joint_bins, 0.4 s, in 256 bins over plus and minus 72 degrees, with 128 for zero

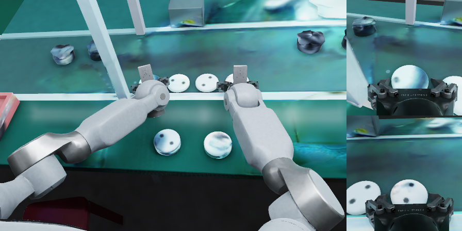R joints -27 69 -13 52 50 -24 16, 773 -249 1, 79 0 -62, 0 -100 0, 95. L joints 20 -91 25 -37 -69 9 -50, 772 75 5, 75 24 -61, 31 -95 0, 95. Camera 1 -200 855, 58 16 -80, 10 -99 -12

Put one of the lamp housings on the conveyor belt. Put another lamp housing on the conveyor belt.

122 122 130 145 132 122 135 240 133 133 128 110 127 131 117 239
